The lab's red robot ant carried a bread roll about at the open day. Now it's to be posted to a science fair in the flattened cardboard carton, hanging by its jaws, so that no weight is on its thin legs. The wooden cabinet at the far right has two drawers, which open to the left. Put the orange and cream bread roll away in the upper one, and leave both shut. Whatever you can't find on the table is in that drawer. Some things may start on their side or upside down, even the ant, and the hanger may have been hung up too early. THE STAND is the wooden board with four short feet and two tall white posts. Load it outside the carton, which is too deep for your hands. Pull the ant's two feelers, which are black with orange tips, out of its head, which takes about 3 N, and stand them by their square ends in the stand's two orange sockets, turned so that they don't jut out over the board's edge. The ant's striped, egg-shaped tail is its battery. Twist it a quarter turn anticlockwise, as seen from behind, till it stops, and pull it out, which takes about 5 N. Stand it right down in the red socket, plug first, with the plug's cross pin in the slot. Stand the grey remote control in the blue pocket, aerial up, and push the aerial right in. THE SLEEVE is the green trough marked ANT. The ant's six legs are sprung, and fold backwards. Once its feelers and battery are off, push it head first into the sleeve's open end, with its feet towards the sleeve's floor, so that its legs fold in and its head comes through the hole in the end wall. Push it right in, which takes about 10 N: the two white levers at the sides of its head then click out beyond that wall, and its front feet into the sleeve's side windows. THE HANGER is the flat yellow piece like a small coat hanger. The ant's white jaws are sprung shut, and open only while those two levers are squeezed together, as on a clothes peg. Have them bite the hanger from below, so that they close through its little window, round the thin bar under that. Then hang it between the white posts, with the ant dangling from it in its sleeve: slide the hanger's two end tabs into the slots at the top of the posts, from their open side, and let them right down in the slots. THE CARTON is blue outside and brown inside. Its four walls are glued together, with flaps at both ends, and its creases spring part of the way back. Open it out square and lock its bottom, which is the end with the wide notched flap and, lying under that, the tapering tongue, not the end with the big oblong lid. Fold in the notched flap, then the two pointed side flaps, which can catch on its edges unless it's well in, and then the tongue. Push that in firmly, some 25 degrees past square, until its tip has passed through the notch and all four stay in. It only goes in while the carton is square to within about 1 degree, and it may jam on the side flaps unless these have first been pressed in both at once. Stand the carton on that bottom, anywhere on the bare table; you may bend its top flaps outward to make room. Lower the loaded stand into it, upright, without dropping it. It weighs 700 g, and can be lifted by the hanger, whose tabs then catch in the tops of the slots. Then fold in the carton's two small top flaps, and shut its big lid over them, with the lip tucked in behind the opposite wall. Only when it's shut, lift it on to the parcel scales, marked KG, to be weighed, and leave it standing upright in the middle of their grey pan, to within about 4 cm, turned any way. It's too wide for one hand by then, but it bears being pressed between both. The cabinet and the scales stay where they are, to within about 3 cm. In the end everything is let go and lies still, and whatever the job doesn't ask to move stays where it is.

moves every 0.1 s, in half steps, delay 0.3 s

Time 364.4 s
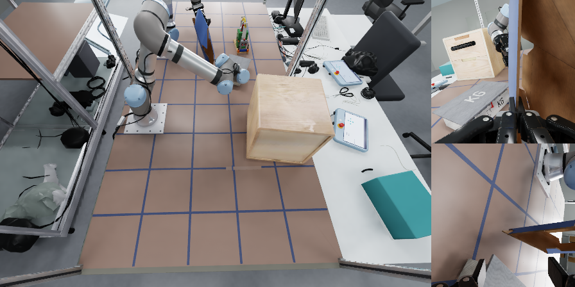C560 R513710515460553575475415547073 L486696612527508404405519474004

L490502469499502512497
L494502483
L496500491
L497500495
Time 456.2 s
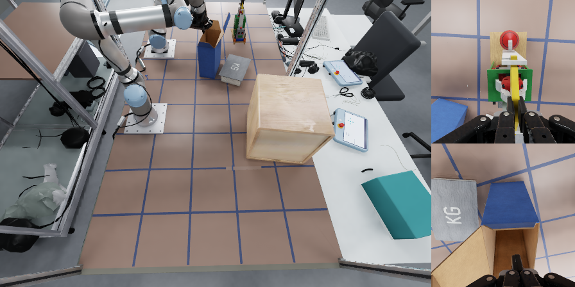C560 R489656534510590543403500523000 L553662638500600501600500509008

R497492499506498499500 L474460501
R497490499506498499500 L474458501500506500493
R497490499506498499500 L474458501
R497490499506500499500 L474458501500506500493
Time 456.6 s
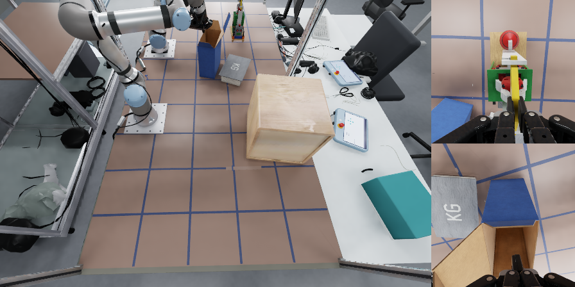C560 R489654534510589545403500523000 L550658638500600501600500507008

R496490497506500499500 L474458501
R496492497505500497500 L472456502500506500493
R497492499505500497500 L474460501
R497492499505500497500 L474460501500506500493
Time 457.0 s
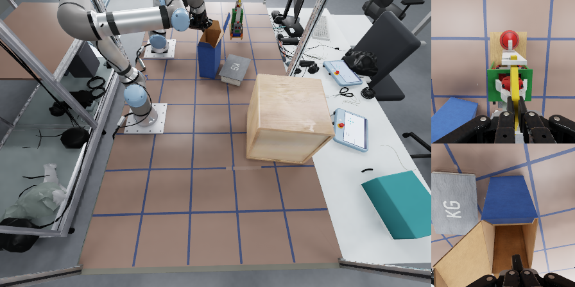C560 R488653534510587548402500522000 L547653638500600500600500504008

R497492499506500499500 L474460501
R497490499506500499500 L474460501500506500493
R497490499508500498500 L474458501
R497490499508500498500 L474458501500506500493
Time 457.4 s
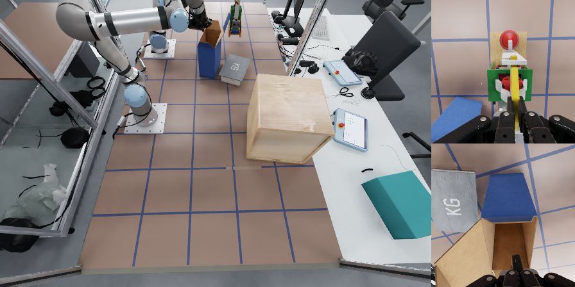C560 R488652534511586550402500522000 L543648639500600500600500502008

R496490497508500498500 L474458501
R496490497506500499500 L474456501500506500493
R498492496 L476460500
R499492498505500497500 L476460500500506500493
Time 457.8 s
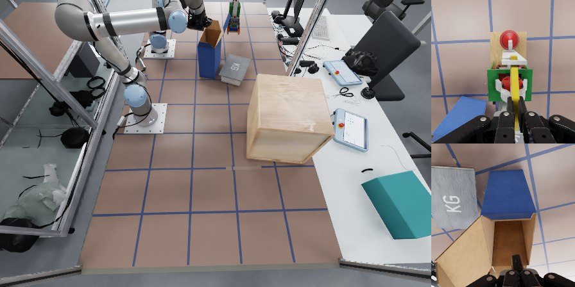C560 R488651534511585552402500522000 L540643639500600500600500500008

R497492499 L476460500
R497492499505500497500 L474460501499506498493
R497490499506500499500 L474458501
R497490499508500498500 L474458501499506498493
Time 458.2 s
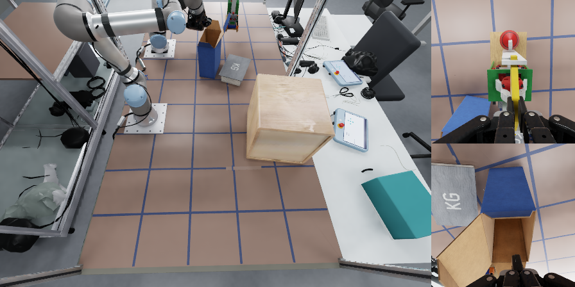C560 R488650533512583554402500522000 L537638639500600500600500498008

R497490499508500498500 L471458500
R497490499508500498500 L471458500500506500493
R497492499506500499500 L474462501
R497492499506500499500 L476460500
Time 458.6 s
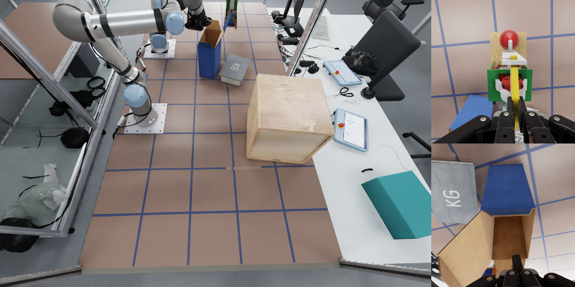C560 R487649533513582556402500522000 L534633639500600500600500495008

R497492499 L476460500500506500493
R496490497505498497500 L475460498
R498490496505498497500 L473458499
R496490497505498497500 L472458498500506500493
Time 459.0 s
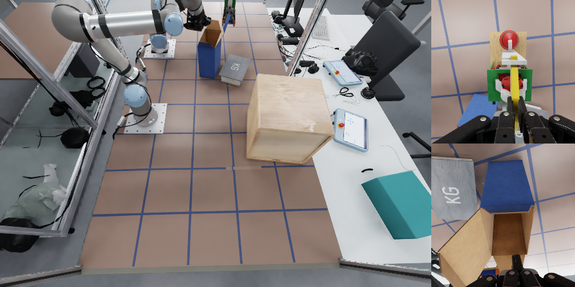C560 R487648533513580558402500522000 L531629639500600500600500493008

R497490499506500499500 L472458498
R497490499506500499500 L472458498500506500493
R497492499506500499500 L475462498
R499494498 L474462497500506500493
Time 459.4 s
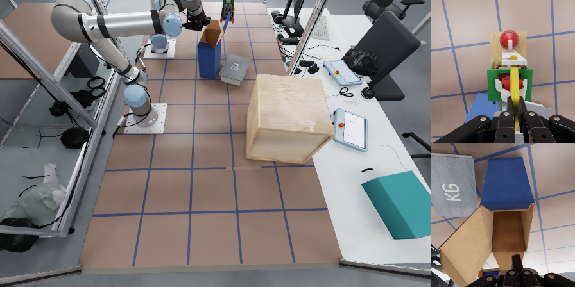C560 R487647533513579560402500521000 L528624639501600500600499491008

R499496498 L475462494
L473462490500506500493
L473460489
L473460489500506500493
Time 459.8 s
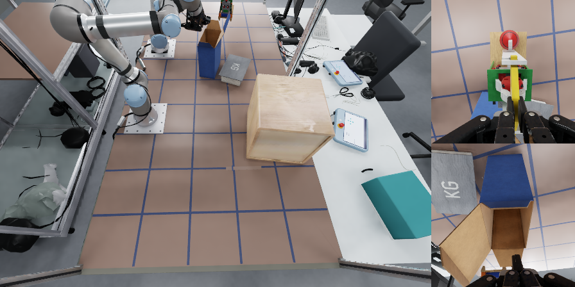C560 R487646533514577562402500521000 L525619639501600500599499489008

L470460488
L470460488500506500493
L473464489
L475466485
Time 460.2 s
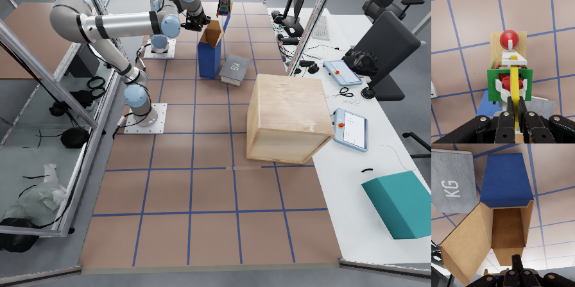C560 R487646533514577563402500521000 L522614638501600500599499487008

L475468481500504500493
L474468477
L474468473500506500493
L473468471
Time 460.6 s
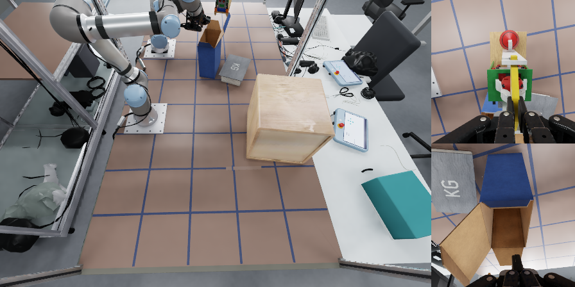C560 R487646532514577563402500521000 L519610637501600500599499485008

L473468471
L473468471500506500493
L475472474
L477476471
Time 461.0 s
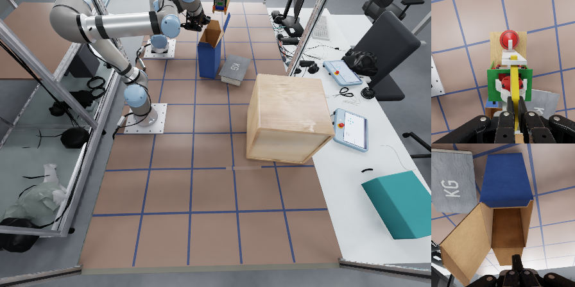C560 R487646532514577563402500521000 L516606634501600500599499483008

L478478466
L478480462
L479480459498502501493
L478482457
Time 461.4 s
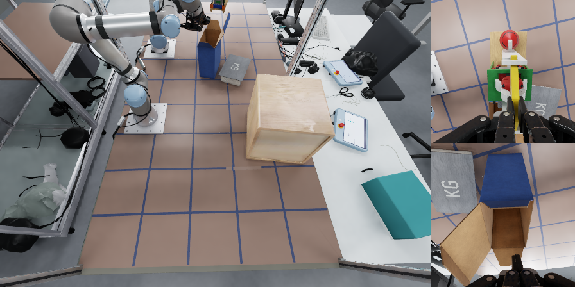C560 R487646532514577563402500521000 L513602631501600500598499481008

L478482457498504501493
L478482457
L480484463
L481486460
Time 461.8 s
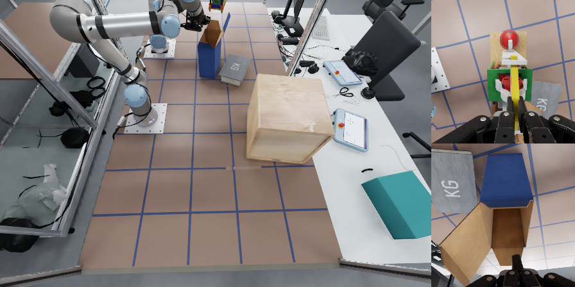C560 R487646532514577563402500521000 L510600626501600500598499480008

L483490459
L483492455
L484494452
L484494452
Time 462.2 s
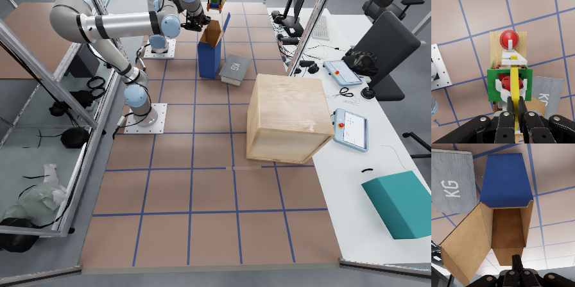C560 R487646532514577563402500521000 L508598622501600500598499479008

L484494452500502500493
L484496452
L486496456
L488498455
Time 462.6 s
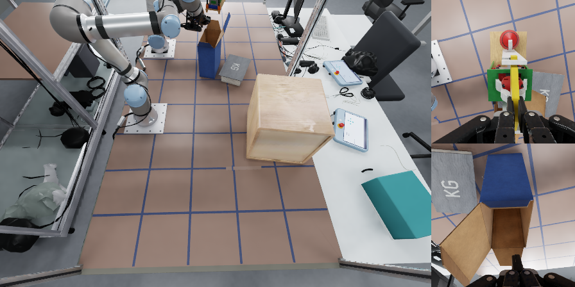C560 R487646532514577563402500521000 L506597616501600500598499479008

L488500455
L489500452
L489502452
L488502450
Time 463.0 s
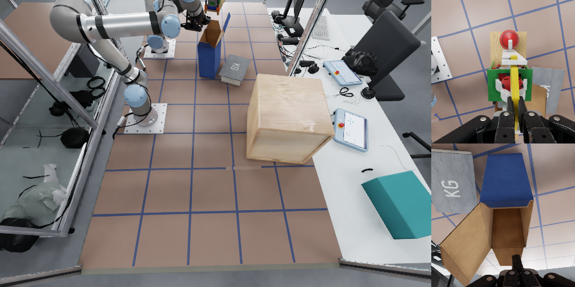C560 R487646532514577563402500521000 L504596611501600500598499478008

L488502450
L488502450
L490502456
L490502456
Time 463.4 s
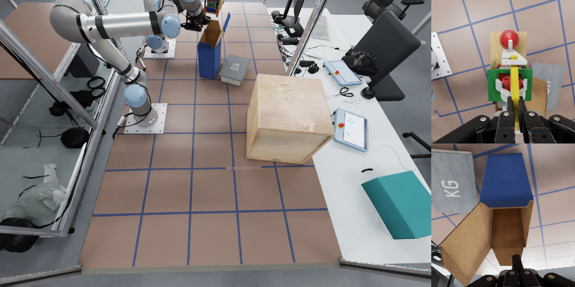C560 R487646532514577563402500521000 L503596605501600499598499478008

L490502456
L490502454
L490502451
L490504451
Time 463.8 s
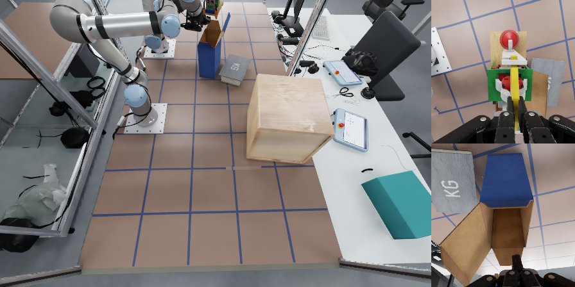C560 R487646532514577563402500521000 L502596600501600499598499478008

L490504451
L490504451
L490504456
L490502456
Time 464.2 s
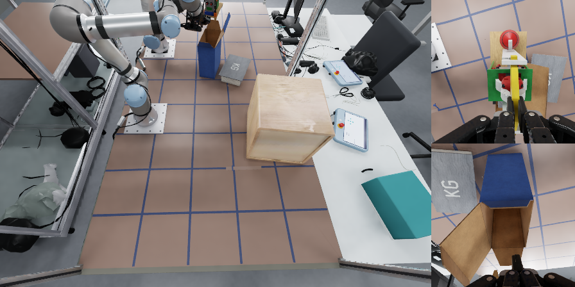C560 R487646532514577563402500521000 L501597594501600499598499478008

L490504454
L491504453
L490504451
L492504451
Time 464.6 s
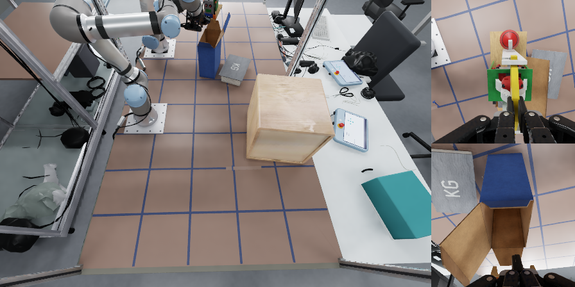C560 R487646532514577563402500521000 L499597588501600499598499478008

L492504451
L492504451
L492504455
L493510457
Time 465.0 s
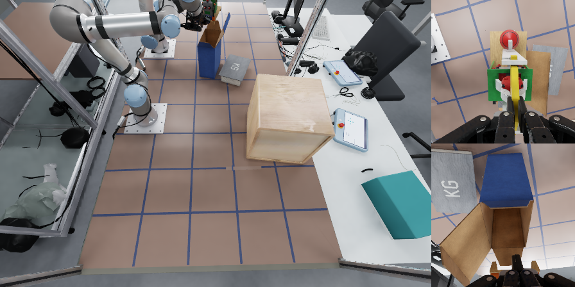C560 R487646532514577563402500521000 L498597583501600499598499478008

L494514459
L496520458
L496524458
L494524459
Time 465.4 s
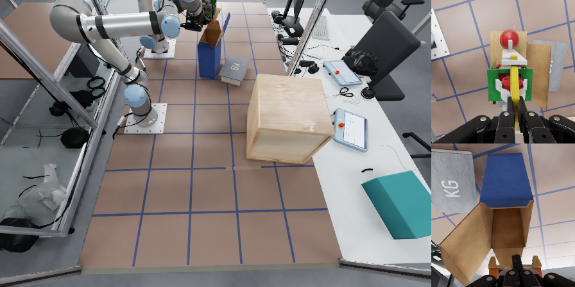C560 R487646532514577563402500521000 L497597577501600499598499478008

L496522462
L496526469
L498528477
L500530482
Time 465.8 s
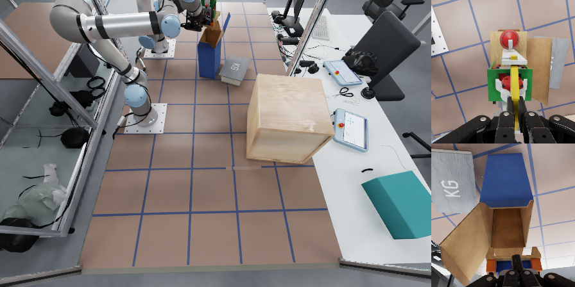C560 R487646532514577563402500521000 L496600572501600499598499478008

L500530487
L502530490
L500528491
L501524493
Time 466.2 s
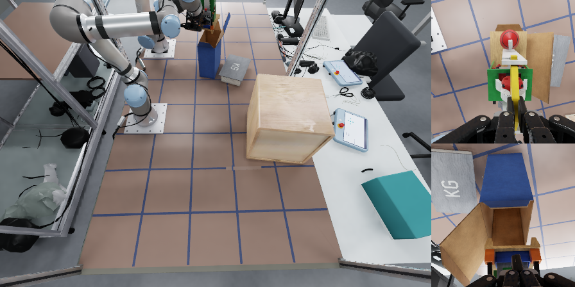C560 R487646532514577563402500521000 L496603569501600499598499478008

L501520493
L500518496
L500518496
L501516497
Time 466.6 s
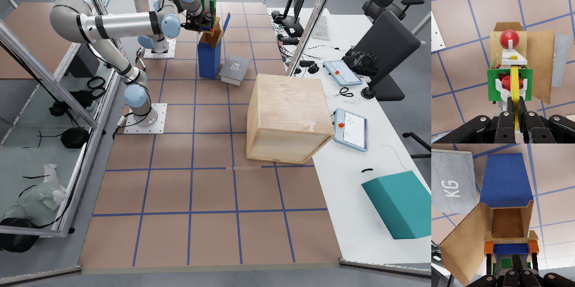C560 R487646532514577563402500521000 L496606568501600499598499478008

L501516497
L501514497
L501514497
L501512497
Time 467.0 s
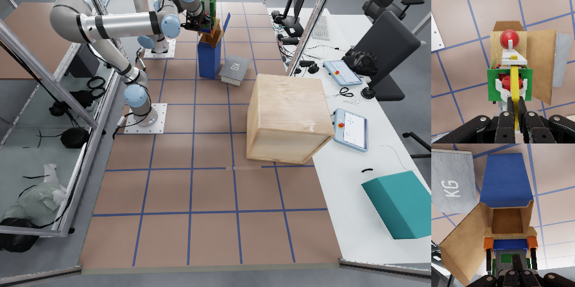C560 R487646532514577563402500521000 L496608568501600499598499478008

L501512497
L501510497
L501510497
L501510497
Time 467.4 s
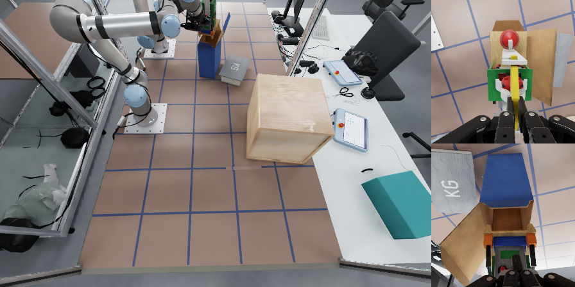C560 R487646532514577563402500521000 L497610567501600499598499478008

L501510497
L499510498
L499510498
L499510498
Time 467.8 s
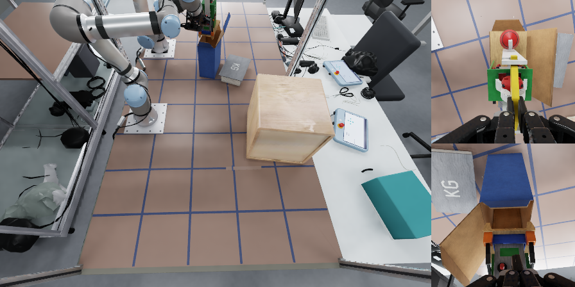C560 R487646532514577563402500521000 L497611567501600499598499478008

L501510497
L501508497
L501506497
L499504498
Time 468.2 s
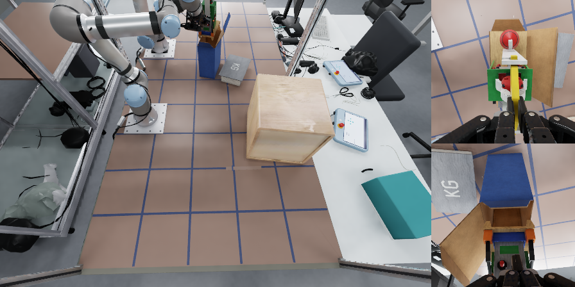C560 R487646532514577563402500521000 L497612567501600499598499478008

hold
hold
hold
hold
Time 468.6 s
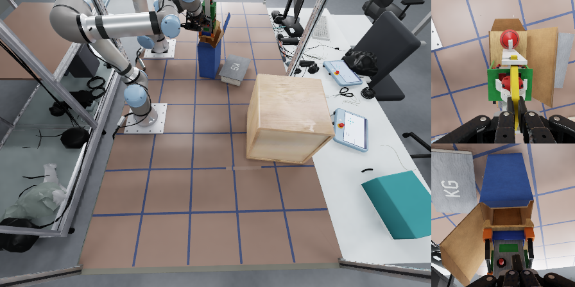C560 R487646532514577563402500521000 L497612567501600499598499478008

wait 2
L502512499
L504524498
L504530498
L504538498
L504542498
L504536498
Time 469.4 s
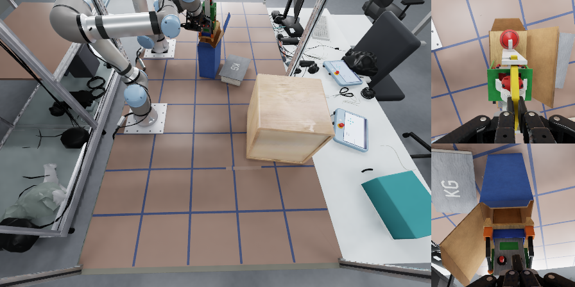C560 R487646532514577563402500521000 L497614567501600500598499478008

L502536499
L502534499
L500536500
L500538500
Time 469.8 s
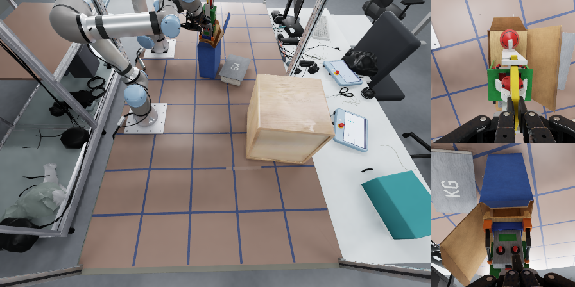C560 R487646532514577563402500521000 L497618566501600500598499478008

L500538500
L500538500
L500540500
L500540500
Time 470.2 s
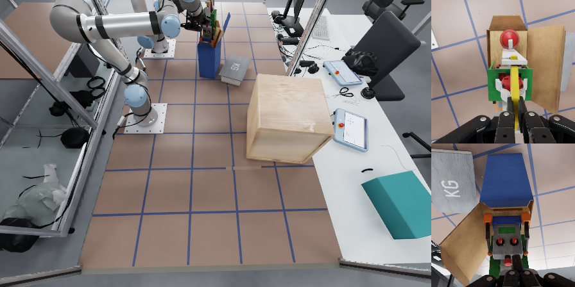C560 R487646532514577563402500521000 L497623566501600500598499478008

L500542500
L500544500
L500546500
L500548500
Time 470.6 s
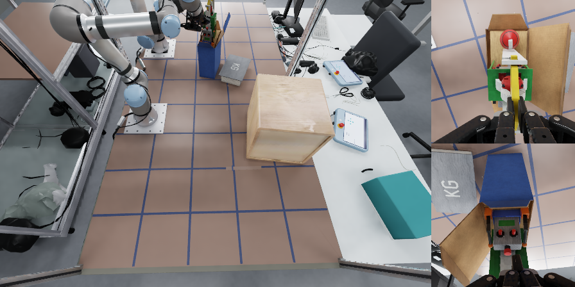C560 R487646532514577563402500521000 L497627566501600500598499478008

L500548500
L500550500
L500550500
L500546500
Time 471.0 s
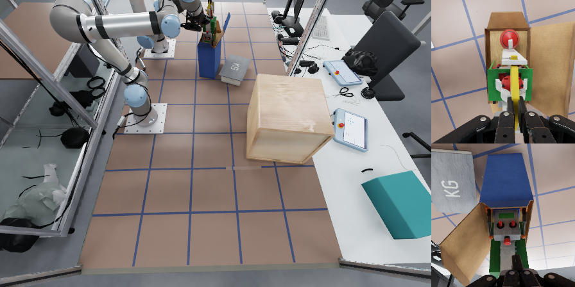C560 R487646532514577563402500521000 L497633566501600500598499478008

L500546500
L500546500
L500546500
L500548500
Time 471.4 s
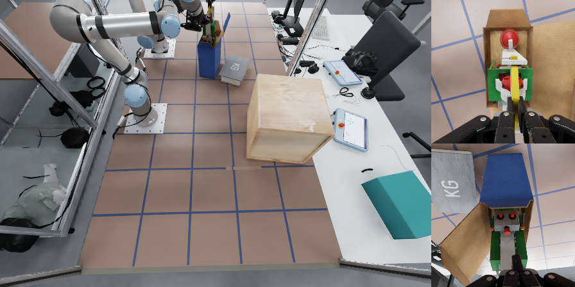C560 R487646532514577563402500521000 L497639566501600500598499478008

L500548500
L500550500
L500550500
L500546500
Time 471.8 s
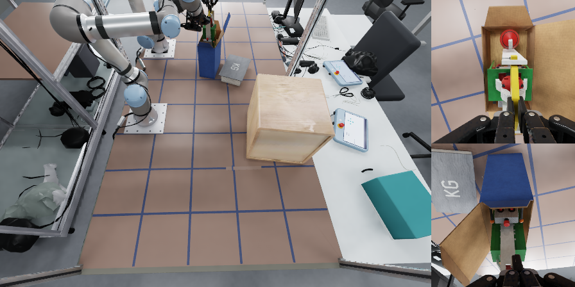C560 R487646532514577563402500521000 L497644566501600500598499478008

L500546500
L500546500
L500546500
L500548500
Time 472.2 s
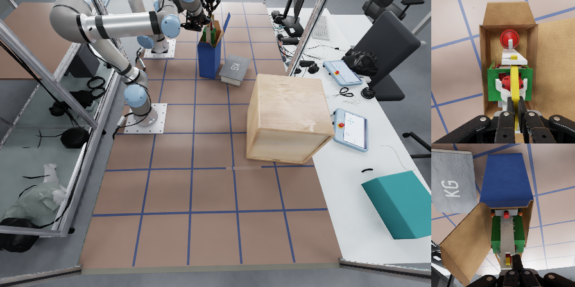C560 R487646532514577563402500521000 L497650566501600500598499478008

L500548500
L500548500
L500550500
L500546500
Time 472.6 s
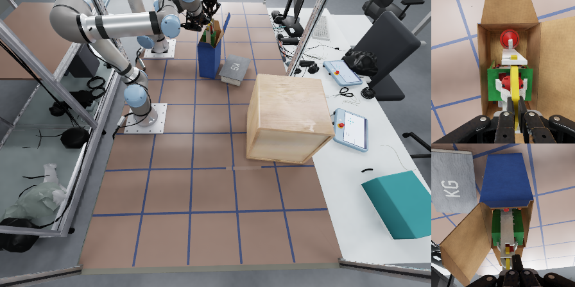C560 R487646532514577563402500521000 L497656566501600500598499478008

L500546500
L500546500
L500546500
L500548500
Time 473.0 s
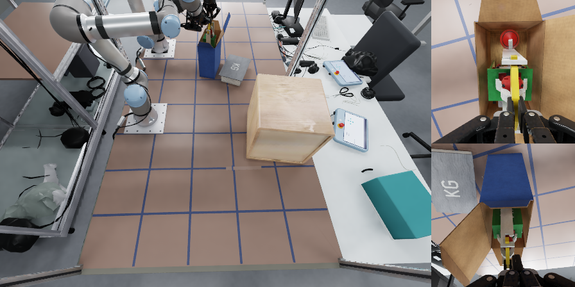C560 R487646532514577563402500521000 L497662566501600500598499478008

L500548500
L500550500
L500550500
L502546499
